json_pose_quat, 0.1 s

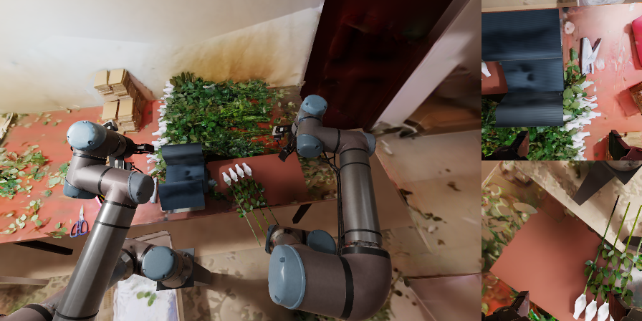R 375 -245 304, 6 10 -99, -64 77 4, 87. L 377 361 415, 45 1 -89, 3 100 2, 88. Camera -127 -3 1103, 52 -3 -85, -10 -100 -2
{"right": {"position": [0.375, -0.245, 0.304], "rotation": [0.047, -0.336, 0.940, 0.036], "gripper": 0.087}, "left": {"position": [0.377, 0.361, 0.415], "rotation": [0.229, 0.016, 0.973, 0.009], "gripper": 0.088}}

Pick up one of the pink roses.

{"right": {"position": [0.371, -0.231, 0.290], "rotation": [0.022, -0.377, 0.925, 0.036]}}
